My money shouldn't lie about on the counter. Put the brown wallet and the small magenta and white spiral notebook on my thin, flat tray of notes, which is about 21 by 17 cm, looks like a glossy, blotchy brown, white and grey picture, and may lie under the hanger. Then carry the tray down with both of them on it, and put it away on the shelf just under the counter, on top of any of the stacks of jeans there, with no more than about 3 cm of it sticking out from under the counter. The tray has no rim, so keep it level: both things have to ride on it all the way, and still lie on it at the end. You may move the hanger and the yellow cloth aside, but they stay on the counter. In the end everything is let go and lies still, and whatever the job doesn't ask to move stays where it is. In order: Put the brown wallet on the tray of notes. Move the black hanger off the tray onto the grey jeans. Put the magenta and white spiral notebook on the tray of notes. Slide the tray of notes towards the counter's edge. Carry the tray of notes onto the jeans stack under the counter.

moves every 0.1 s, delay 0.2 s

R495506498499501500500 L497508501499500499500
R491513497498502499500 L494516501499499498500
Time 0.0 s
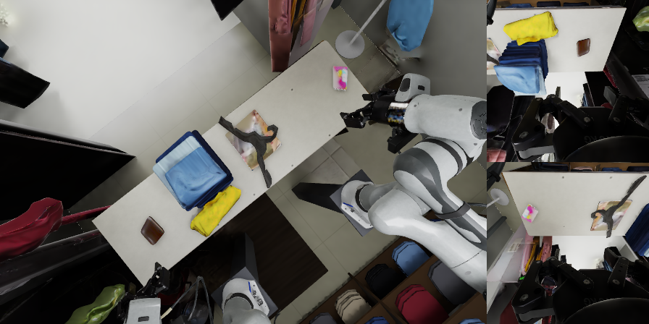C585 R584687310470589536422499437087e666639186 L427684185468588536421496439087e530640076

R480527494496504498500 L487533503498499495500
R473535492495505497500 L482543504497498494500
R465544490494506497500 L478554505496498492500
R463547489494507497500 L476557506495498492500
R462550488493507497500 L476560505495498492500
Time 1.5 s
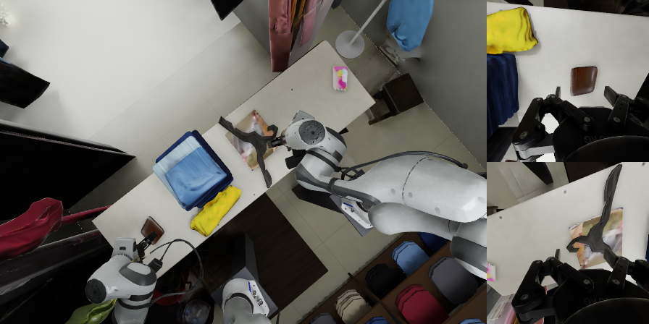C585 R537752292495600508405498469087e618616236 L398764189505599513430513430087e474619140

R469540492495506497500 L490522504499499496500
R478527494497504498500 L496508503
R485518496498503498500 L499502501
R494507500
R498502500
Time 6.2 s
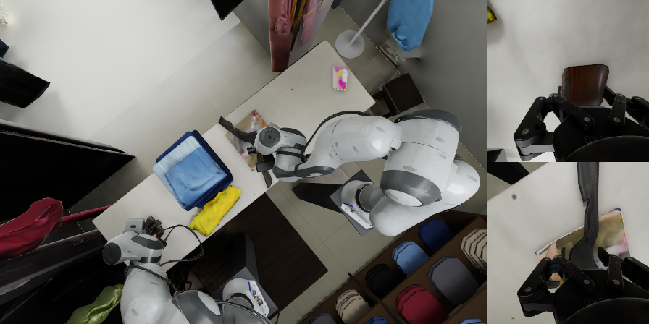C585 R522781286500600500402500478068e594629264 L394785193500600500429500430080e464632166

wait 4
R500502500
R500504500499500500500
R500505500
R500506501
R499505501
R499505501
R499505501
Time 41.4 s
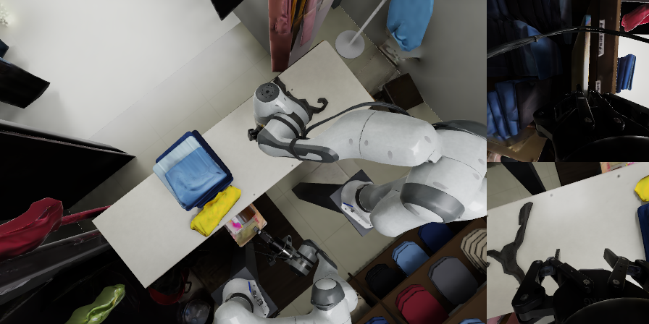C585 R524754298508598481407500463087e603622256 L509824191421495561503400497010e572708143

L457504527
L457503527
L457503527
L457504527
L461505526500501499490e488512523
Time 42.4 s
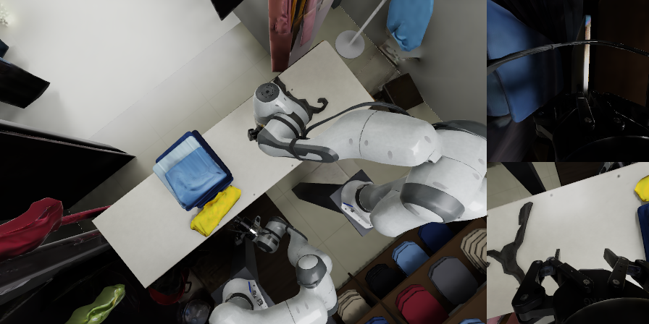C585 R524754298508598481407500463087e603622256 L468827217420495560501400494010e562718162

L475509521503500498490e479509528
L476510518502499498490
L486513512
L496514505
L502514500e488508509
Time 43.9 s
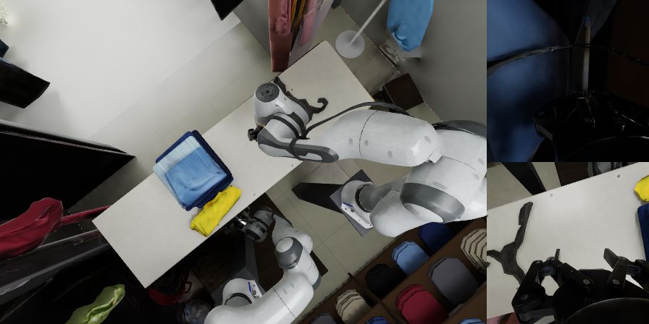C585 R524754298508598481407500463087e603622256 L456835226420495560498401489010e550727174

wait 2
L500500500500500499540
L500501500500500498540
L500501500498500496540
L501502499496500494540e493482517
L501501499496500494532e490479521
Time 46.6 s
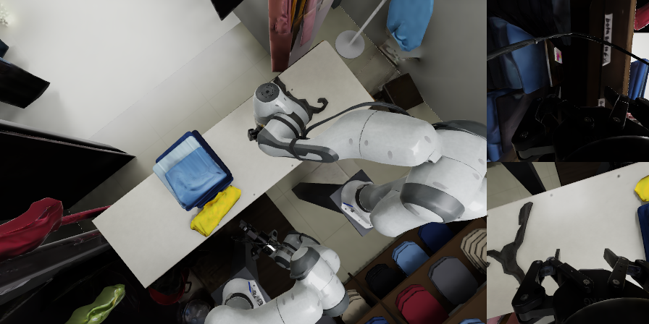C585 R524754298508598481407500463087e603622256 L493817198421499561500400500087e560699171

hold
hold
hold
hold
hold
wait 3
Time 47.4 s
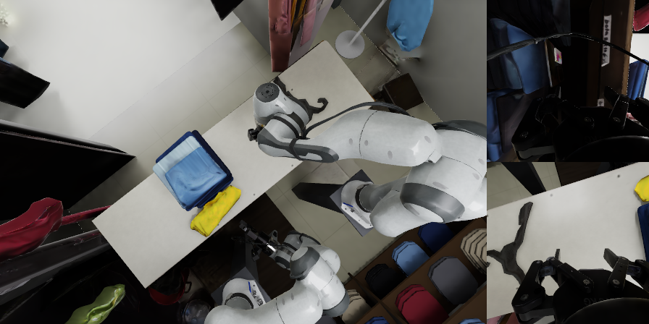C585 R524754298508598481407500463087e603622256 L493817198421500561500400500087e560699172

hold
hold
hold
hold
hold
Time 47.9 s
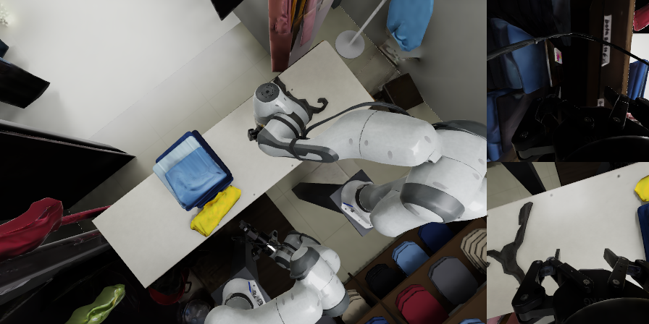C585 R524754298508598481407500463087e603622256 L493817198421500561500400500087e560699172

hold
hold
hold
hold
hold
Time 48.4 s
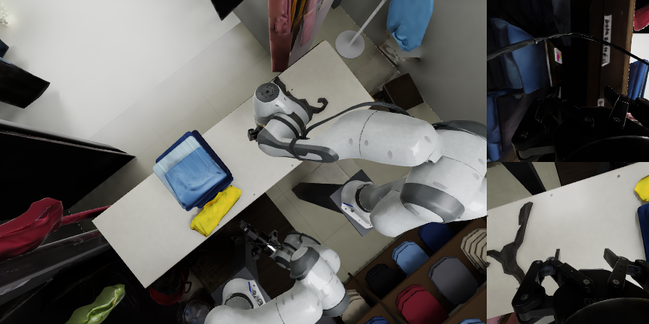C585 R524754298508598481407500463087e603622256 L493817198421500561500400500087e560699172

done
